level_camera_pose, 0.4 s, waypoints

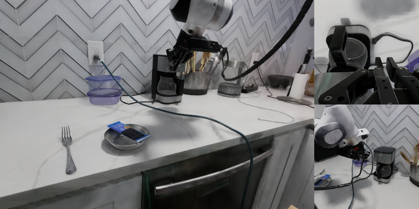R 77 66 745, -28 85 45, -86 -2 -50, 10. Camera 269, 2 31 95, 100 -5 0
R519516436472585545414498450010

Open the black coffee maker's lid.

R529513447471583548414499448004
